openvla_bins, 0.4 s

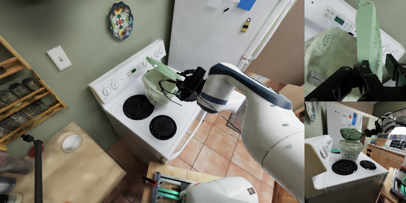R 141 -143 697, -59 -47 66, 52 -84 -13, 30. Camera 799, 0 -60 -80

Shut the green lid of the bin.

113 154 143 167 145 89 89
